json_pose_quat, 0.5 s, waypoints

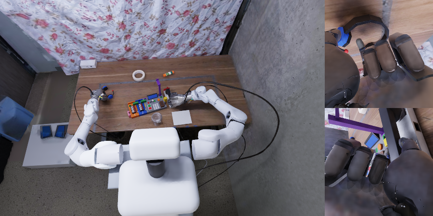R 545 -119 70, 71 32 -63, 29 -94 -16, 24, tips -45 -138 236, -44 -174 239, -20 -140 138, -1 -142 133, 16 -149 128. L 613 424 41, 9 -11 -99, 81 59 0, 32, tips -86 141 213, -85 187 218, -43 152 124, -25 150 119, -8 162 112. Camera -192 -21 1305, 47 -1 -88, -6 -100 -1
{"right": {"position": [0.545, -0.119, 0.070], "rotation": [0.135, -0.897, -0.100, -0.410], "gripper": 0.024, "thumb": [-0.045, -0.138, 0.236], "index": [-0.044, -0.174, 0.239], "middle": [-0.020, -0.140, 0.138], "ring": [-0.001, -0.142, 0.133], "little": [0.016, -0.149, 0.128]}, "left": {"position": [0.613, 0.424, 0.041], "rotation": [0.064, 0.451, 0.890, -0.032], "gripper": 0.032, "thumb": [-0.086, 0.141, 0.213], "index": [-0.085, 0.187, 0.218], "middle": [-0.043, 0.152, 0.124], "ring": [-0.025, 0.150, 0.119], "little": [-0.008, 0.162, 0.112]}}

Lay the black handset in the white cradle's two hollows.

{"right": {"position": [0.546, -0.119, 0.060], "rotation": [0.136, -0.896, -0.100, -0.411], "gripper": 0.000}, "left": {"position": [0.613, 0.424, 0.042], "rotation": [0.064, 0.451, 0.889, -0.032], "gripper": 0.031, "index": [-0.085, 0.186, 0.218], "little": [-0.008, 0.162, 0.111]}}
